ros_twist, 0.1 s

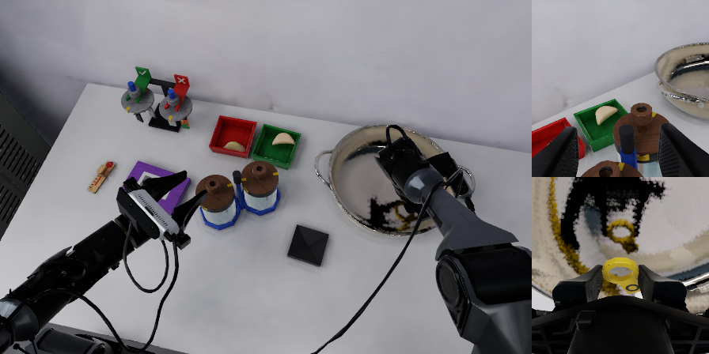R 441 -255 45, 21 -42 -88, 90 43 0, 44. L 283 173 221, 83 -52 -19, -54 -84 -8, 43. Camera 22 -10 796, 47 10 -88, 20 -98 0

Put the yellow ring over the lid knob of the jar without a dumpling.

right_twist: {linear: {x: -0.023, y: 0.120, z: 0.235}, angular: {x: -0.03, y: 0.02, z: 1.09}}
right_gripper: {position: 0.037}
left_twist: {linear: {x: 0.010, y: 0.135, z: -0.048}, angular: {x: 0.05, y: 0.28, z: 0.23}}
left_gripper: {position: 0.044}
